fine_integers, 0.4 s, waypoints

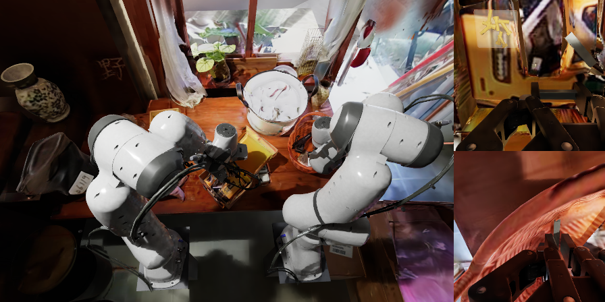R 350 -464 36, -1 -30 -95, 28 92 -29, 14. L 313 10 61, 1 0 -100, 74 67 1, 46. Camera -181 28 1105, 50 -2 -87, -5 -100 0
34954,-46355,3557,4297,30399,-4736,1442,31287,975,6124,12686,28650,137,4576

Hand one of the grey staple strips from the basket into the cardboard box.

34781,-46312,3427,4212,30767,-3682,1515,31256,769,6367,12720,28740,-4,6076
